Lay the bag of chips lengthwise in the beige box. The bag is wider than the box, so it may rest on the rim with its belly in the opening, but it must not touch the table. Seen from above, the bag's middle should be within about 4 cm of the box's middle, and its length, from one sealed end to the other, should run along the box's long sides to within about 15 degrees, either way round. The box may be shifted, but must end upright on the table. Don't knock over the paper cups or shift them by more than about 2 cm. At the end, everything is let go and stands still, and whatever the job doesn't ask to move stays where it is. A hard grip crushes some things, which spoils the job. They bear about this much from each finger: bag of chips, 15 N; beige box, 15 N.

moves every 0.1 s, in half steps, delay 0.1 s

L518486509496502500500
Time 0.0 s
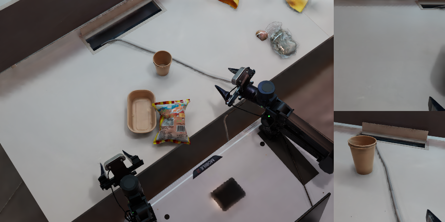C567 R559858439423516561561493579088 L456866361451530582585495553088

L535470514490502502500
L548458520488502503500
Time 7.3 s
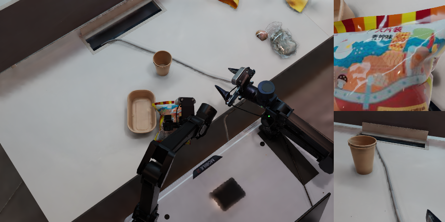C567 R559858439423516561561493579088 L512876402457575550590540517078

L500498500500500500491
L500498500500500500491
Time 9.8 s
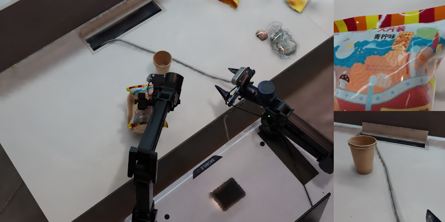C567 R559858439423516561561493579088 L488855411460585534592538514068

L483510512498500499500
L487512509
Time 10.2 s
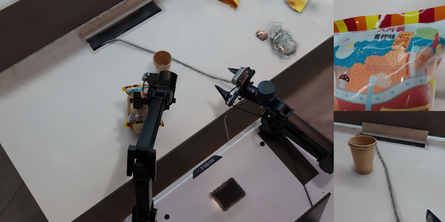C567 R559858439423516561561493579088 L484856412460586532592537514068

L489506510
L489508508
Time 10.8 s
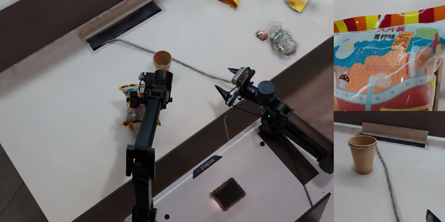C567 R559858439423516561561493579088 L482857413460586532592537514068

L501504503
L501504503
L501502503
L503502504
L503502504
L501502503
L501502503
L501502503
L503502504
L502520505499502497500
L499536506
L499542506
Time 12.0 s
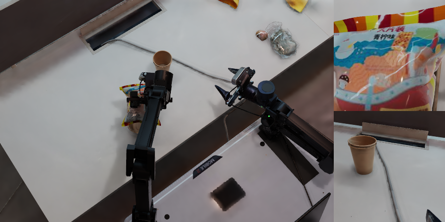C567 R559858439423516561561493579088 L482859413461586532592537514068

L500524504
L502518505
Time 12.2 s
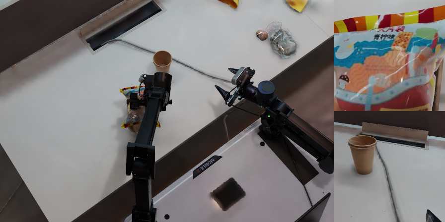C567 R559858439423516561561493579088 L481863413461587531592537513068

L502518505
L501520503
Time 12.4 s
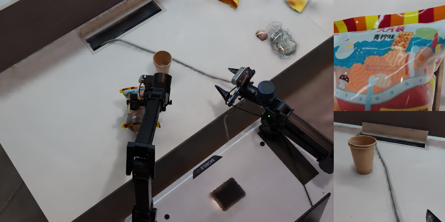C567 R559858439423516561561493579088 L481864414461586532592537513068

L501520503
L501518503
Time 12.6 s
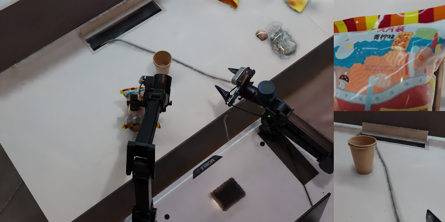C567 R559858439423516561561493579088 L482866414461586532592537513068

L501518503
L501518503
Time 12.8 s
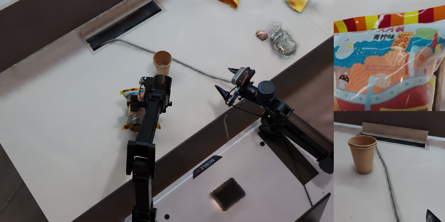C567 R559858439423516561561493579088 L482867414461586532592537513067

L501512503
L501506503
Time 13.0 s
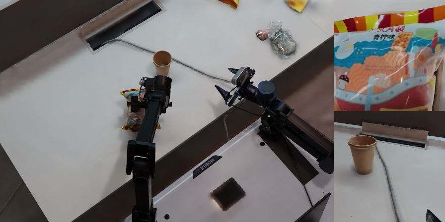C567 R559858439423516561561493579088 L482868414461586532592536513067

L502504501
L502504501
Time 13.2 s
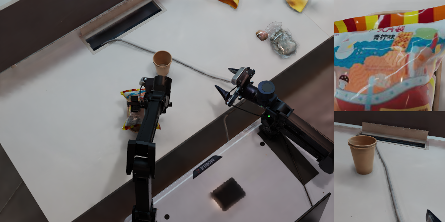C567 R559858439423516561561493579088 L482869414461586532592536513067

L502504501
L502504501
L499504502
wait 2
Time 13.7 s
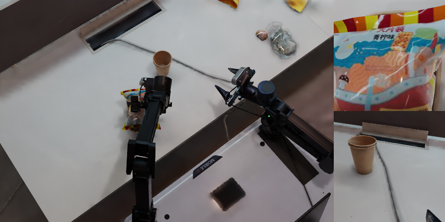C567 R559858439423516561561493579088 L482869414461586532592536513067

hold
L502502501500500500520
L502502501500500500520
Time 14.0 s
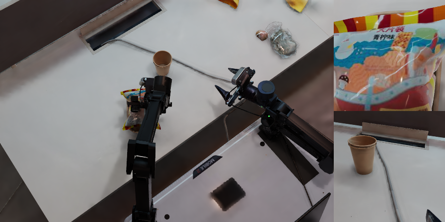C567 R559858439423516561561493579088 L482869414461586532592536513071

L500500500498500499512
hold
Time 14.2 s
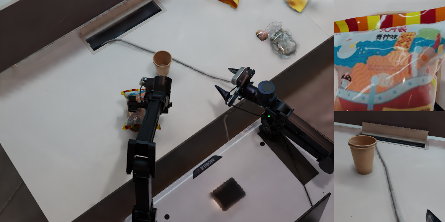C567 R559858439423516561561493579088 L482869414461586532592536513086

hold
hold
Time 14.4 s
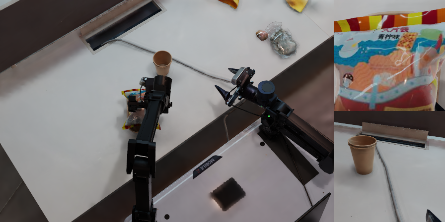C567 R559858439423516561561493579088 L482869414461587532592536513087

hold
L510478489
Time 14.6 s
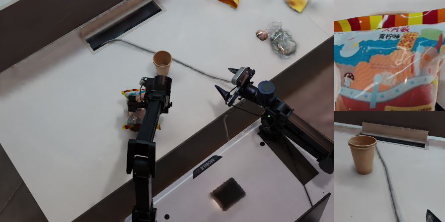C567 R559858439423516561561493579088 L482869414462587532592536513087

L520458481
L531430472
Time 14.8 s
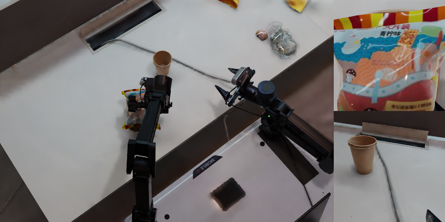C567 R559858439423516561561493579088 L483868413462587531592536512087

L536412466
L537402458
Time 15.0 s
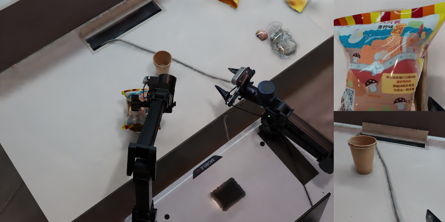C567 R559858439423516561561493579088 L486861411463587532593535511087

L539398454
L522436468
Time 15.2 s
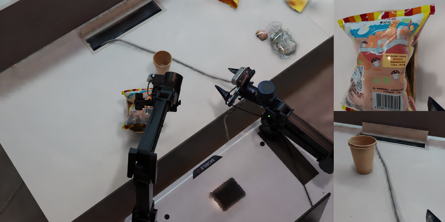C567 R559858439423516561561493579088 L491851408463587532593535511087

L502476481
L493498492
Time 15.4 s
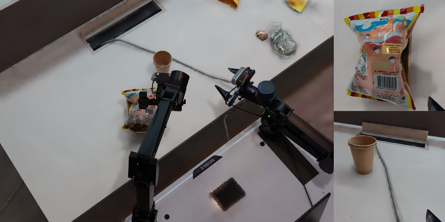C567 R559858439423516561561493579088 L494846406463587533593535511087

L493498497
L496498498
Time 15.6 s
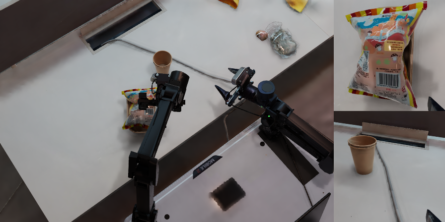C567 R559858439423516561561493579088 L493845405462587532593536512087

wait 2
L496498500
L496498500
hold
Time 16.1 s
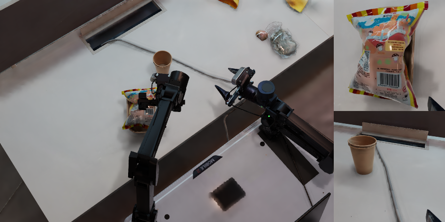C567 R559858439423516561561493579088 L493845405462587532592536512087

hold
hold
hold
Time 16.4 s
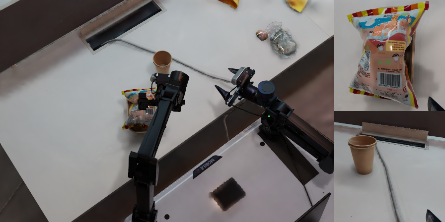C567 R559858439423516561561493579088 L493845405462587532592536512087

hold
hold
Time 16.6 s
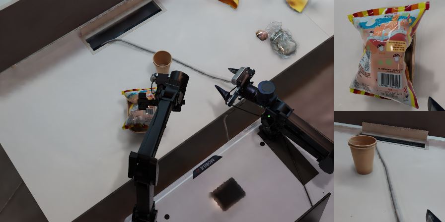C567 R559858439423516561561493579088 L493845405462587532592536512087

hold
hold
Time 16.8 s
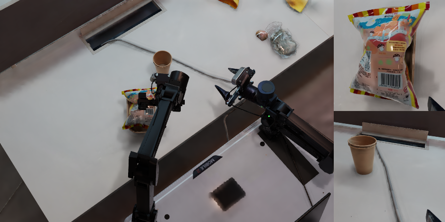C567 R559858439423516561561493579088 L493845405461587532592536512087

hold
hold
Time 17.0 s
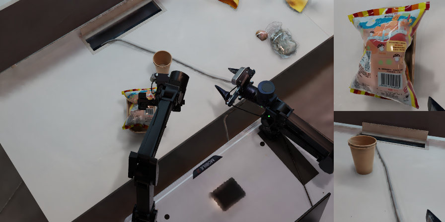C567 R559858439423516561561493579088 L493845405461587532592537512087

hold
